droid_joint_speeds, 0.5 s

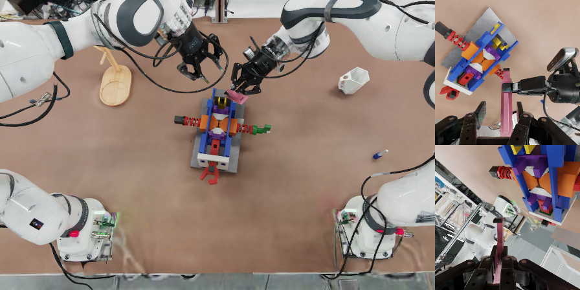R joints -1 26 36 -108 59 104 16, 365 -25 290, -62 73 -29, -50 -66 -57, 7. L joints -32 -1 -12 -111 -31 121 -65, 379 35 386, -15 -46 -87, 61 -74 29, 48. Camera -86 22 1039, 34 0 -94, -1 -100 0

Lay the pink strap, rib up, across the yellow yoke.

[0.02, 0.04, 0.00, 0.04, -0.01, 0.00, 0.01, 1.00, 0.00, 0.00, 0.00, 0.00, 0.00, 0.00, 0.00, 0.43]
